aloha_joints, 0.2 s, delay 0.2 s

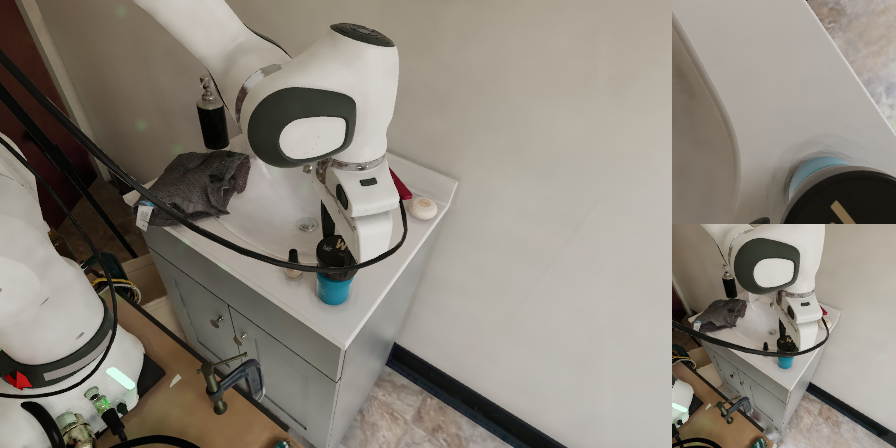R joints -23 -14 -14 -155 -7 142 51, 321 -233 101, 0 0 -100, -58 -81 0, 79. Camera -31 -419 548, 63 35 -69, 54 -84 7
[-0.400, -0.247, -0.242, -2.709, -0.119, 2.484, 0.886, 0.99]

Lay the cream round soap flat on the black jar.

[-0.401, -0.318, -0.223, -2.648, -0.115, 2.352, 0.893, 1.00]
